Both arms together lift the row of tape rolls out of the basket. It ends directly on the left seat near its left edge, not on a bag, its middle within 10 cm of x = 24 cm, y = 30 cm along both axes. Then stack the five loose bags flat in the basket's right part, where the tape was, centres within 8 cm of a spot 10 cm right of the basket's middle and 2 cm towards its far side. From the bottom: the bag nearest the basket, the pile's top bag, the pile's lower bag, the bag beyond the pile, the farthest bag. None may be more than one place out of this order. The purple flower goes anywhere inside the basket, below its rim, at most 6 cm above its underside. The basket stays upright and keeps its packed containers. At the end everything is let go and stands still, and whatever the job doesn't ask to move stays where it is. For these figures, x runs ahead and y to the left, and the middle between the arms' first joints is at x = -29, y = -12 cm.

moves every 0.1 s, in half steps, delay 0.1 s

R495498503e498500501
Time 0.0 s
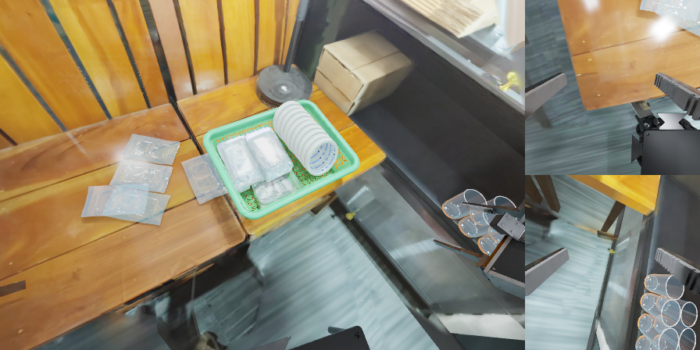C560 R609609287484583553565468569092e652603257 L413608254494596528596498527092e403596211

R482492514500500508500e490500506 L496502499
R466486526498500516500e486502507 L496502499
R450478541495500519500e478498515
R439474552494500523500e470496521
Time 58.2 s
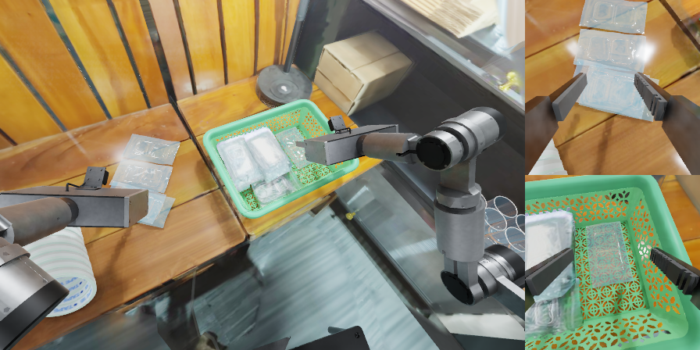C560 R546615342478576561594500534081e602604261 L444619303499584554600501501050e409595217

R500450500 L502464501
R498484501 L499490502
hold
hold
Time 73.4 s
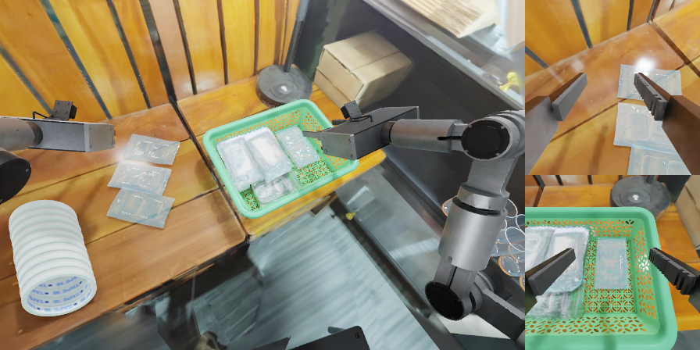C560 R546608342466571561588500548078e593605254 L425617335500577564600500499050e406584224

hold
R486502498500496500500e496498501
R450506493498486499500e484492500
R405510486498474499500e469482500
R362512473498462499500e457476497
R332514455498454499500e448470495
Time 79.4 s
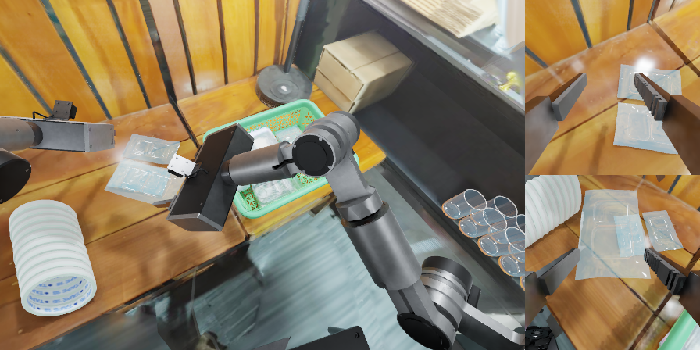C560 R469611303433571520529500596067e567590247 L425617335500577564600500499050e406584224

R640510613498546501490e546544508
R670516616498554499490e552548505
R689516607501556498490e554550499
R698518590501556498490e554548498
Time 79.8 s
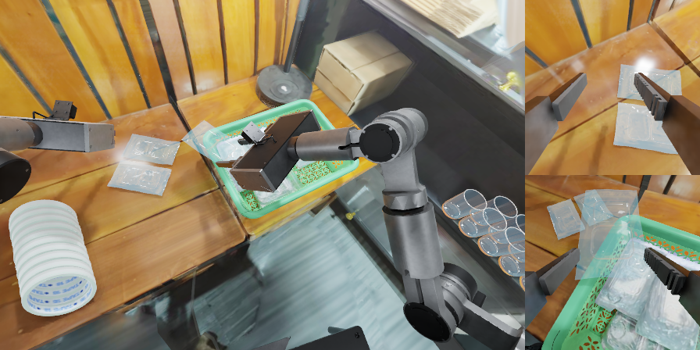C560 R501612326444571542561502579067e577598248 L425617335500577564600500499050e406584224

R693516570501552498490e555542496
R670514546501546496490e547534494
R635508531501536496490e536526495
R579506514501520498490e522516495
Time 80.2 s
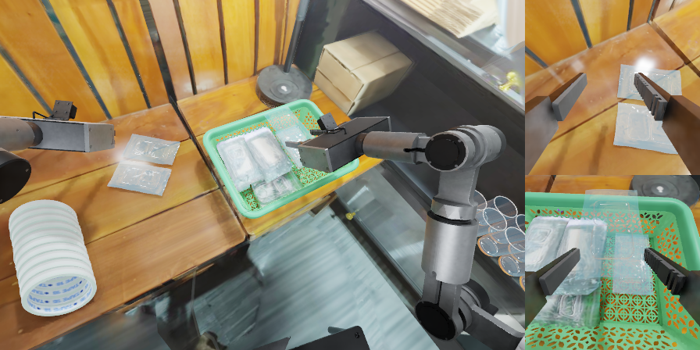C560 R539615340464572560586500551067e587607247 L425617335500577564600500499050e406584224

R528500503500506500490e509506496
R506500502
hold
hold
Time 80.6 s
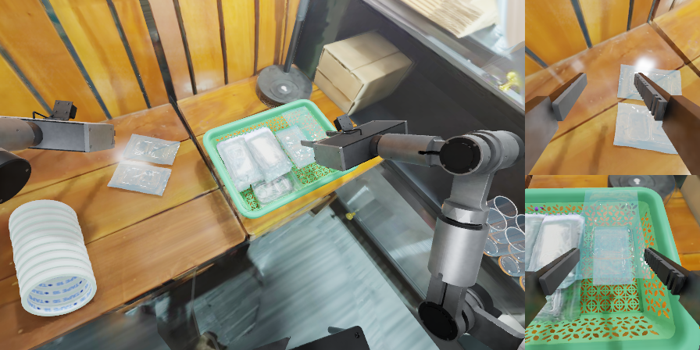C560 R546616341468572561589500546067e589608247 L425617335500577564600500499050e407584224

hold
L523514483496500501500e508510500
L574542447485498500500e527528499
L605554420482496499500e540538498
L582542432485498500500e532532496
L535516470494500500500e515514498
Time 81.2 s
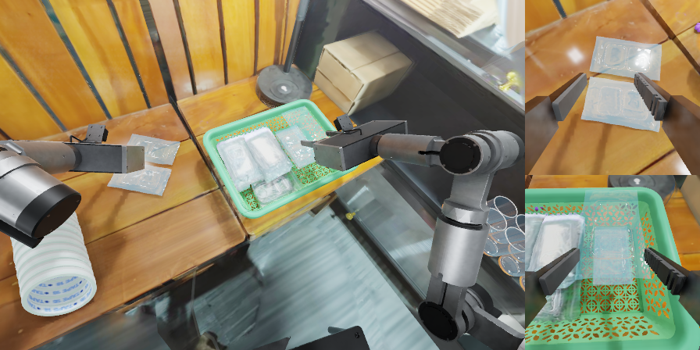C560 R546616341468572561589500546067e589608247 L440624324500583556600500501050e412588224

L506502493
hold
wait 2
R500506500 L500512500
R500514500 L500524500
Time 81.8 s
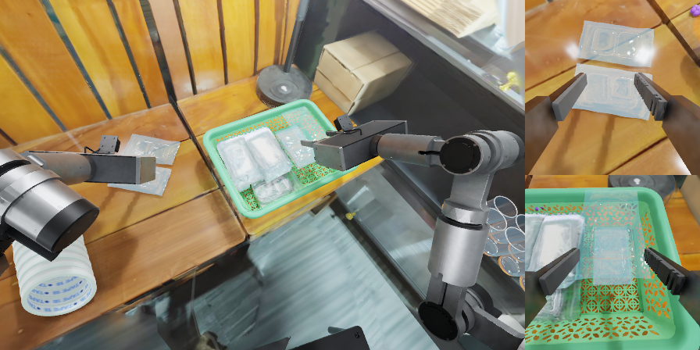C560 R546616341468572562589500546067e589608247 L443626321499584555600500501050e413590223

R500516500 L501526498
R500514500 L501526498
R500514500502502501490 L501526498
R500516500 L501526498
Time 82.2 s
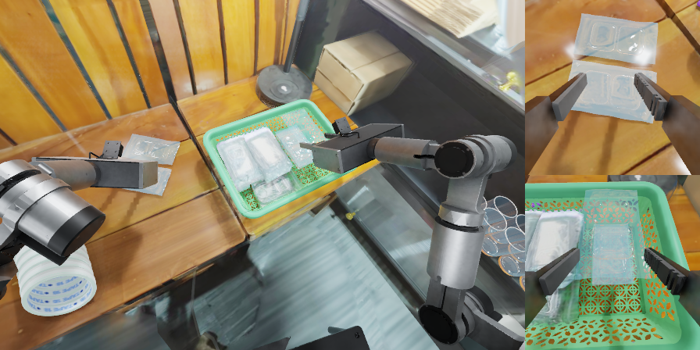C560 R546619341468572562589500546067e590609245 L443630321500583555600500501050e414593221

R500516500 L500528500
R502516501 L500528500
R502508501 L500516500
R500508500 L499512496
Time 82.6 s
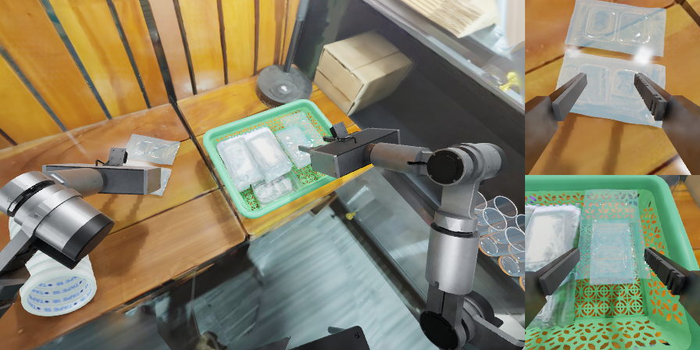C560 R546622341469572562589500545067e591611243 L443636321500583555600500501050e414595220

R500512500 L500514492
R500516500 L502510492
R500516500 L501502496
R500516500 L504500486498506499500
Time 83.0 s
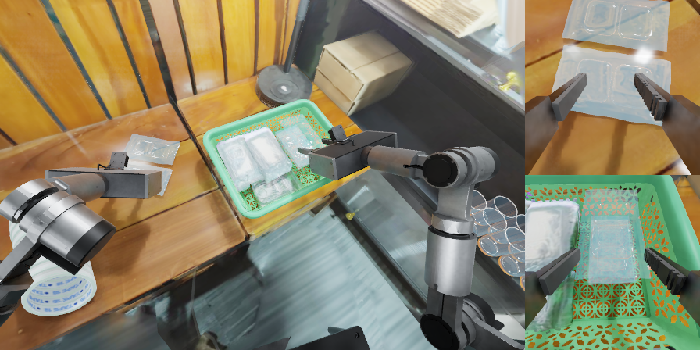C560 R546625341469571562589500545067e592612242 L443638320499583556600500501050e413596218

R500516500 L508500475498510499500
R502514501 L509502473500508500500
R502514501 L509502473500508500500
R500516500 L509502473498510499500
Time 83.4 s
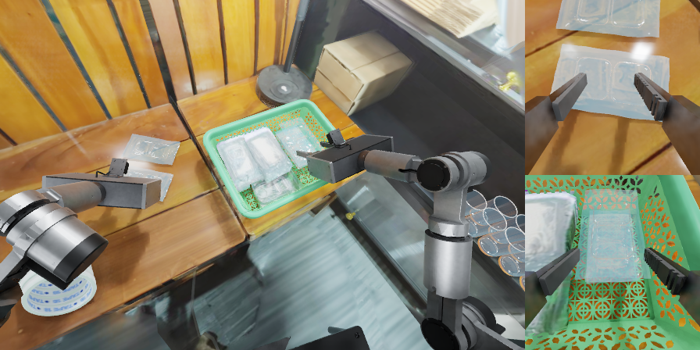C560 R547627341469571562589500545067e592613240 L445637316503583555600500495050e411598216

R500516500 L509502473500510500500
R500516500 L507500473500510500500
R499514502 L508502471498510499500
R500516500 L509502473500508500500
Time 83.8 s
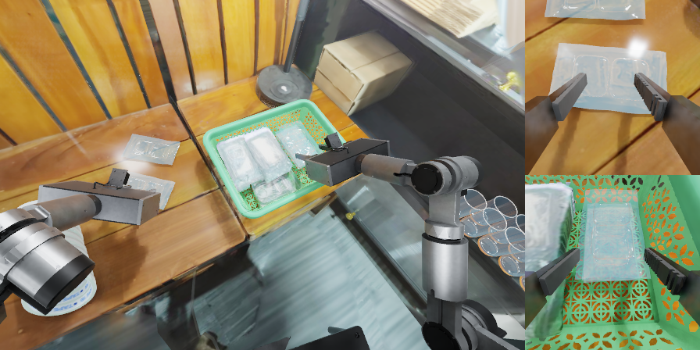C560 R547631341469571562589500545067e593614239 L446637310507583555599500487050e408599212

R500518500 L509502473500510500500
R500512500500502500514 L506502483500506500500
R500502500500502500511 L502500492
R500492500500500500505 L502490501
